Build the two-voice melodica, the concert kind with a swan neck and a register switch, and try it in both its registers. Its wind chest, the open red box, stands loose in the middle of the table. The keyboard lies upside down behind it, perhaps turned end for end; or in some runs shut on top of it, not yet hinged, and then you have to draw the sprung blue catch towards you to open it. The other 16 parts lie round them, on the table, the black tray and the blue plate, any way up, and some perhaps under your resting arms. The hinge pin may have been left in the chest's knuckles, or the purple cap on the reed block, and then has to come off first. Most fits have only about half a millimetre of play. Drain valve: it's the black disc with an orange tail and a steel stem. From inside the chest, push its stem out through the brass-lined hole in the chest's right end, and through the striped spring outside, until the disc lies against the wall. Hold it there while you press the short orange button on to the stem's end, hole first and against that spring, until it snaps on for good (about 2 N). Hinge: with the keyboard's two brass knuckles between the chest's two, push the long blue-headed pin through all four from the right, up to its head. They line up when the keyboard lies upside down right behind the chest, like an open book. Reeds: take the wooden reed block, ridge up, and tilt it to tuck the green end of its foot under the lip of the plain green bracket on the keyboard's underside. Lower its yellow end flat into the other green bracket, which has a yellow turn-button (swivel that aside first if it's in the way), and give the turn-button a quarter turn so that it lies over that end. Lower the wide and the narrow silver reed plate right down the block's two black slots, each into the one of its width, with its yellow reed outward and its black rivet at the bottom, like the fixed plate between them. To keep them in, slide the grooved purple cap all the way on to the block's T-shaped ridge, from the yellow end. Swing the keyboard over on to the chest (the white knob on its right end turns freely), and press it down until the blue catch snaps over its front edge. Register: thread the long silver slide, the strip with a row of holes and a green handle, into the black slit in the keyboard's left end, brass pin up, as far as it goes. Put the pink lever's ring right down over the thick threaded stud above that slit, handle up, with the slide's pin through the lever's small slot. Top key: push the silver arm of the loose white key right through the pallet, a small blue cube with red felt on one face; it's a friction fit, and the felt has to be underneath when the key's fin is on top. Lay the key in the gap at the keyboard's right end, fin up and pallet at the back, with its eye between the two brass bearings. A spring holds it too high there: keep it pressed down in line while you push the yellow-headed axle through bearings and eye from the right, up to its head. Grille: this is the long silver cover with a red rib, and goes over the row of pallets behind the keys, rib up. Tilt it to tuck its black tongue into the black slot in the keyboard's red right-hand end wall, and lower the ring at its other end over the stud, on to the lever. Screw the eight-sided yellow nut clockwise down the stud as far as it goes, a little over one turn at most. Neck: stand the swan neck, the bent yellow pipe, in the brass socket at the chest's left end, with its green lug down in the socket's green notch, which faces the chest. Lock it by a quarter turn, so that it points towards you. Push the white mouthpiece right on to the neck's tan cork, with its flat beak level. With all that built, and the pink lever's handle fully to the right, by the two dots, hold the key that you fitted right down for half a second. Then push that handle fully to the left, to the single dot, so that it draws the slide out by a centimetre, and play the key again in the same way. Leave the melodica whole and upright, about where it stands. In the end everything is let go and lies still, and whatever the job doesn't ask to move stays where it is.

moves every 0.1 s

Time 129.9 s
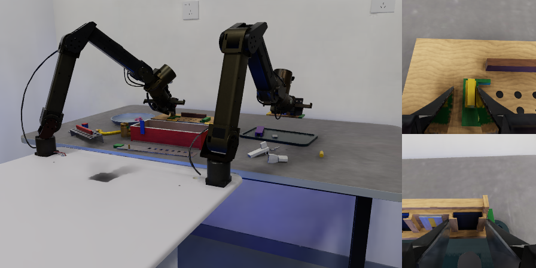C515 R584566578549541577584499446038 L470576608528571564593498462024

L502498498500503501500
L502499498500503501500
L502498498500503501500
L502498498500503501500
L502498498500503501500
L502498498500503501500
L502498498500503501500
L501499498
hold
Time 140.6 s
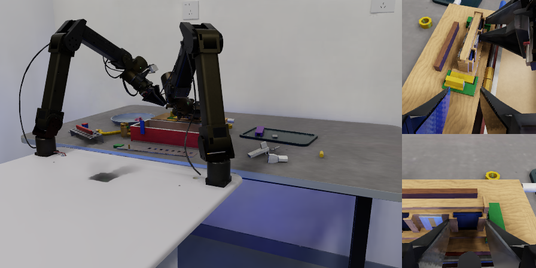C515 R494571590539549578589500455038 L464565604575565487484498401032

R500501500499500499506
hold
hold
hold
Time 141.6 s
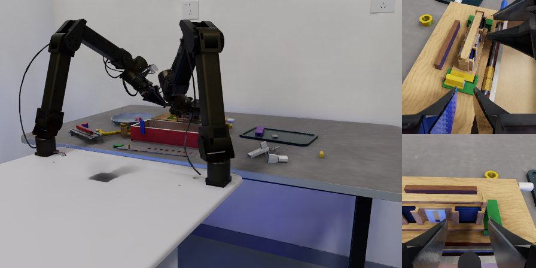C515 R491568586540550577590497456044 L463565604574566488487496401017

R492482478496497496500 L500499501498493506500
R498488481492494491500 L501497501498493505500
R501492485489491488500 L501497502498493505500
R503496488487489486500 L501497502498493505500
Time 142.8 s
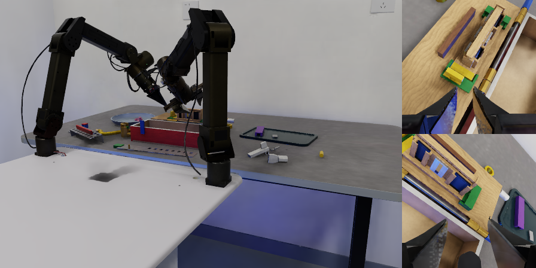C515 R493562572536564568584447505044 L464565603562578496512486402017

R501500489487486489500 L501496502500493504500
R501501489488486489500 L500497503500492504500
R501501490488486489500 L500496503500492504500
R501501490488485490500 L501496502500492504500
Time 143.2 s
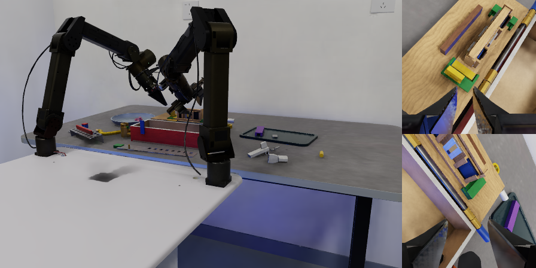C515 R494562568535569564573437528044 L465565603558581500521485403017

R501501489488485491500 L501496502500492504500
R501501489488484491500 L500496502500492504500
R501502489488484491500 L500496503500492504500
R501501490488484491500 L501497503500491504500
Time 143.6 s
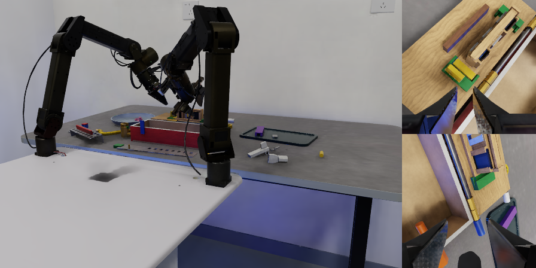C515 R495563564533574559556434550044 L465564602554584503530484406017

R500501489488484492500 L501497503501491503500
R500501489488484492500 L500498503501491503500
R500502489488483492500 L500498503501491503500
R500502489488483493500 L501497503501492503500
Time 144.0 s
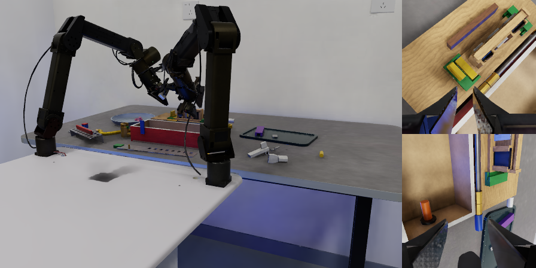C515 R496563560531578554537438569044 L465564602550586507539485409017

R500502489488483493500 L501495503501492503500
R500502488488483494500 L501496503501491503500
R501502488488482494500 L500498503501491503500
R501501488488482494500 L500498503501491503500
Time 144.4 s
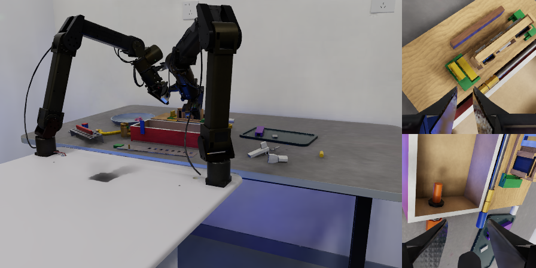C515 R497564556529583548515447583044 L465564602546588511547486413017

R500501488488482495500 L500497503501491503500
R499502487488482495500 L501497503502491503500
R499502487489481496500 L501498503502491503500
R500502487489481496500 L501498504502491502500
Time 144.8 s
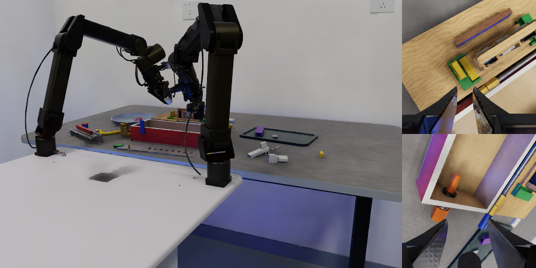C515 R498564552526587542491459591044 L466563602542589515556488418017

R500502487488481496500 L501497504502490502500
R500503487488481496500 L501497504502490502500
R499503486488480497500 L500497503502491502500
R500502486489480498500 L500498503503491502500
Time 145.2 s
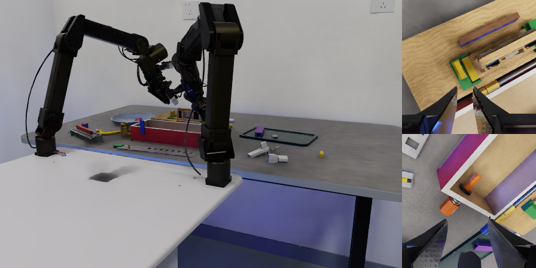C515 R500565548523591535467473591044 L466563601538590520564490424017

R500502486489480498500 L500497504503491502500
R499502486489480499500 L501497504503490501500
R499503485489480499500 L501497504503490501500
R499503485489480500500 L501497504503490501500
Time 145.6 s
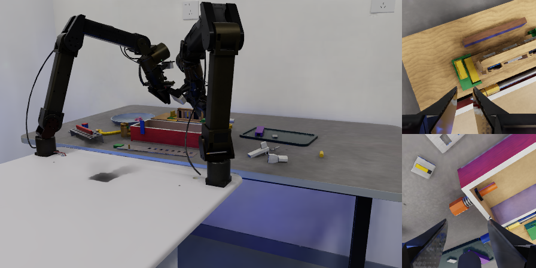C515 R501565544519594529445486583044 L467563601534591525571492430017

R499503485489479500500 L500496504503491501500
R499505485490479501500 L500496504504491501500
R499506485490479501500 L500496504504490501500
R499507484490479501500 L501496504504490501500
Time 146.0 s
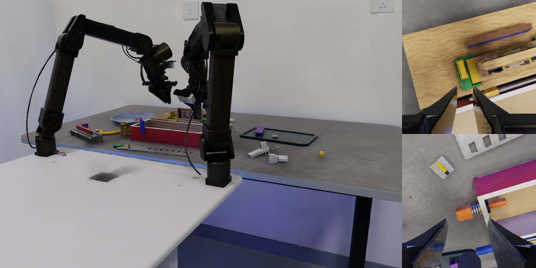C515 R502567541514596523426495567044 L467563601530591529577495437017

R499508484490479502500 L500497504504490501500
R499510484490479502500 L500497504504491500500
R499510484490479502500 L500496504504491500500
R499512484490479503500 L500496505505490500500
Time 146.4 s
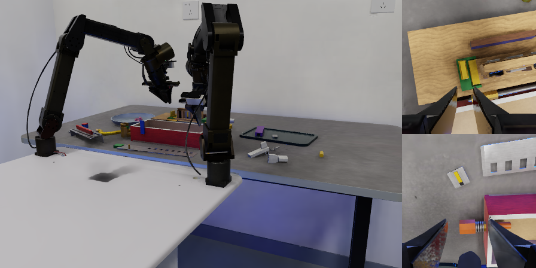C515 R504570536510598515412502547044 L467562601527590534583496444017

R499513484491478503500 L500496505505490500500
R499514484491479504500 L500496505505491500500
R498512487493482504500 L500496505504492500500
R498510490495486504500 L500496504504493500500
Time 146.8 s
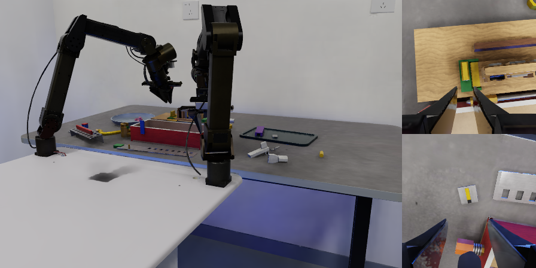C515 R505575532505600507403503524044 L468562601524589539588498452017

R498508492496489503500 L500496504504494500500
R497507492496491503500 L500496504504495500500
R497507492496492503500 L499496505504495500500
R498507492496492504500 L499496505504495500500
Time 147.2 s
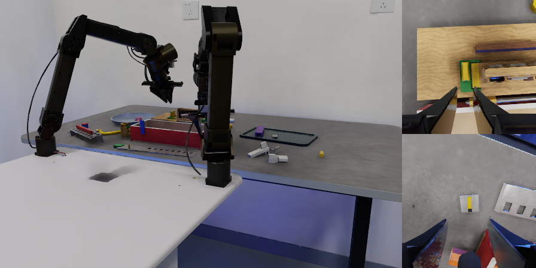C515 R505578530503600504401503513044 L468562601522588541590498455017

R498506493497492504500 L499496505504495500500
R497505493497494503500 L500497504503496500500
R497503495498497502500 L500497504503497500500
R497501496498499502500 L499496505503498500500
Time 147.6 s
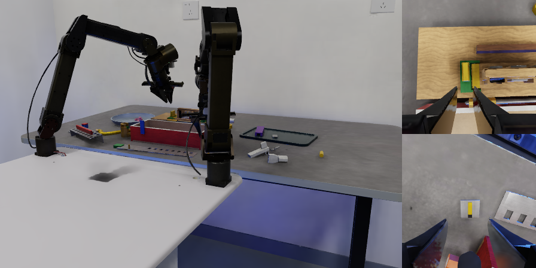C515 R505580530502600502400502507044 L468562601521588542591498458017

R497500496 L499496505503498500500
R497500496 L499496505503498500500
R497500495 L499496505503498500500
R497500495 L499496505503498500500
R497499496 L499496505503498500500
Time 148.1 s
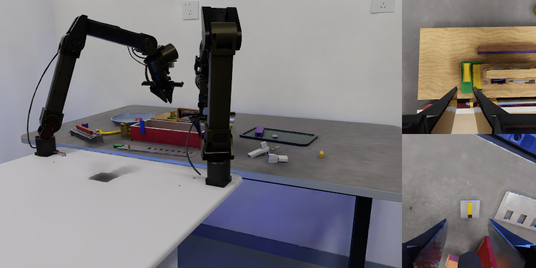C515 R505580530502600502400502507044 L468562601521588543591499458017

R497499496 L500497504
R497500495 L500498502
R497500495
R497500495
R497500495
R497500495
R497500495
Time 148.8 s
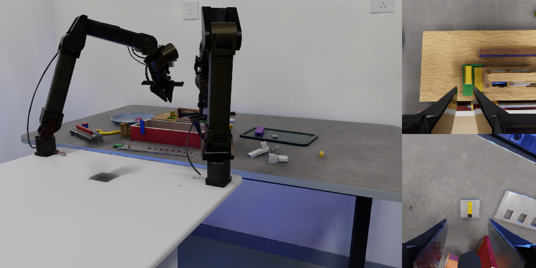C515 R505580530502600502400502507044 L468561602520587544591499459017

R497500495
R498500496
R499499497
hold
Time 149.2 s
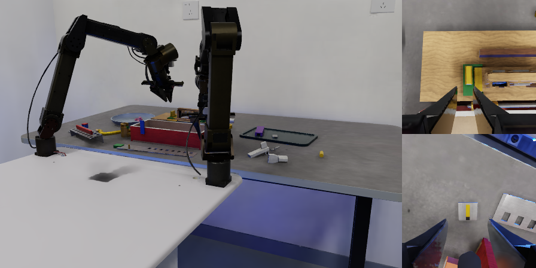C515 R505580529501600501400500507044 L468561602520587545591499459017

hold
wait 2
R500510500500500500494 L503509503
R500520501500500500494 L506518506
R500516503 L505515505
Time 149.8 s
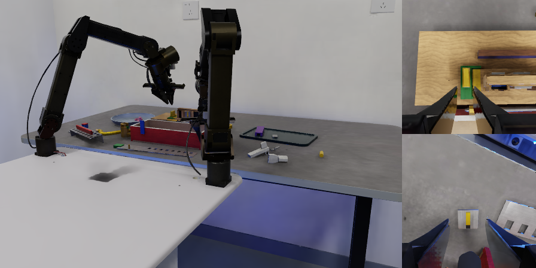C515 R505584528501600500400501507038 L469565603521587545591499459017

R500513504 L504515505
R500514503 L505514505
R500514503 L504515504
R499510504 L503513504
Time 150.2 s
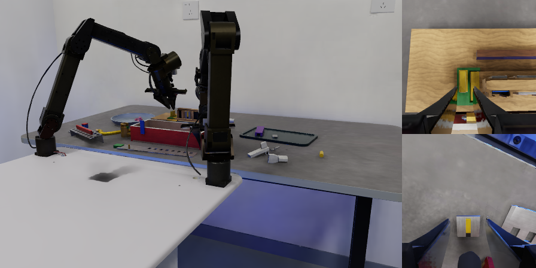C515 R505589528501600500400501507038 L471569604521587545591499459017

R499507503 L503511505
R500506502 L502511504
R500504501 L501508502
R500504502 L501507502
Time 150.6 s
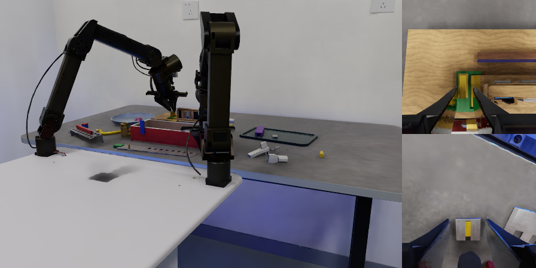C515 R505591529500600501400500507038 L471572605521587545591499460017

R500504502 L502508502
R500505501 L501510502
R500504501 L501510502
R500503501 L501507501
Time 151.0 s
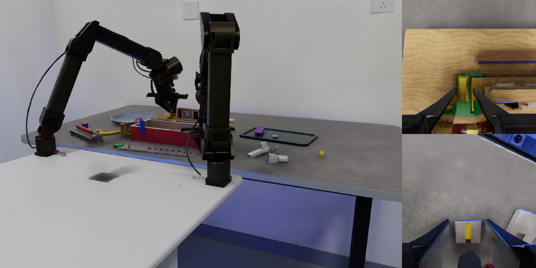C515 R505592529500600501400500507038 L471574606521587545592499460017

R500502502 L501504500
R500502501 L501503499
R499502501 L501503499
R500502501 L501503499
R500502501 L501503499
R500502501 L501503500
R500502501 L501503500
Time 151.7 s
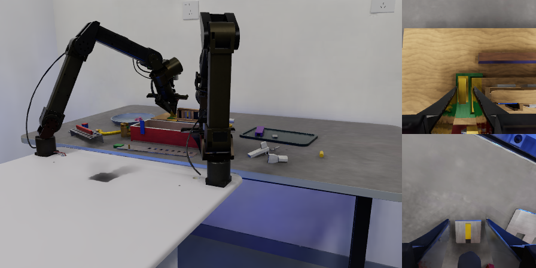C515 R505592529500600501400500507038 L471575606521587545591499459017

R500502501 L501502499
R500502501
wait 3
R499501501500499500462 L500501500500500500484
R499501501500499500462 L500500500500500500484
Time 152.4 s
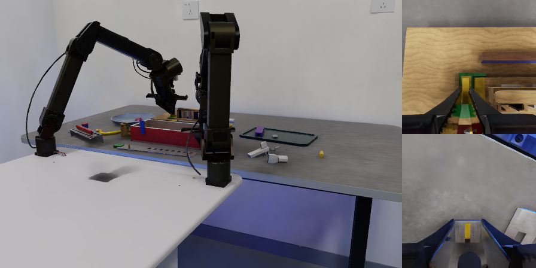C515 R505592529501600501400501506027 L471575606519587545592500460007

R499501500500500501473 L502500500499500499495
R499501500500500501473 L502500500499500499495
R499501500499500501473 L502500500500500499495
R498501500 L502500500
